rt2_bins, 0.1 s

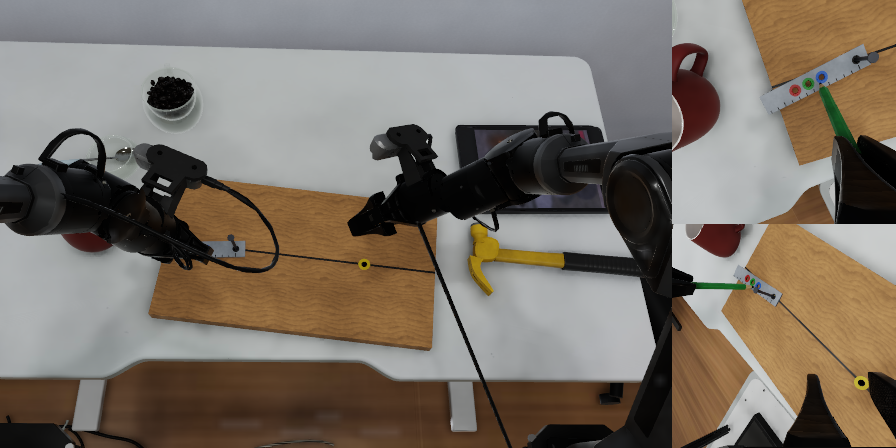R 325 -84 134, 1 64 -76, 50 -66 -56, 44. L 285 174 139, 16 -7 -98, -41 -91 0, 9. Camera -10 -8 844, 42 -4 -91, -1 -100 4

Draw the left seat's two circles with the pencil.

0 128 128 128 128 128 128 140 128 128 129 128 128 128 255
